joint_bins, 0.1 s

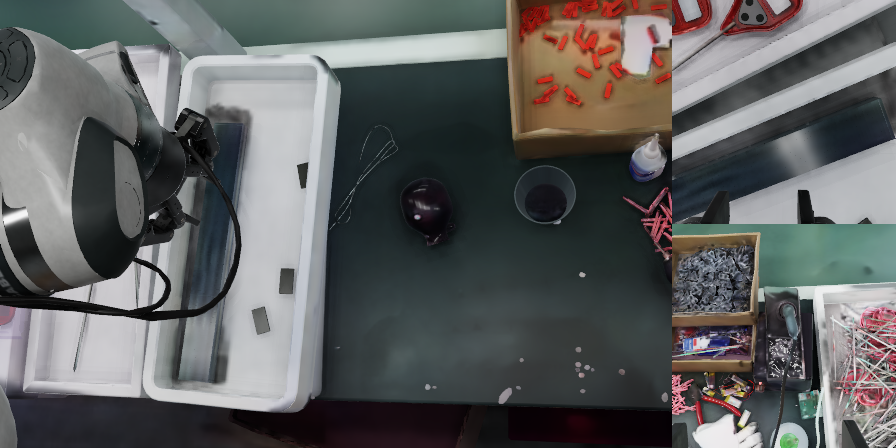R joints -2 -64 -10 -162 -6 128 -5, 353 -369 404, 49 0 -87, -3 -100 -2, 89. L joints 3 -2 10 -140 1 139 -52, 462 417 175, 0 1 -100, 89 -45 -1, 44. Camera 261 51 985, 20 25 -95, 4 -97 -25

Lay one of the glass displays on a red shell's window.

128 128 128 128 128 128 128 255 125 131 125 131 128 129 107 126
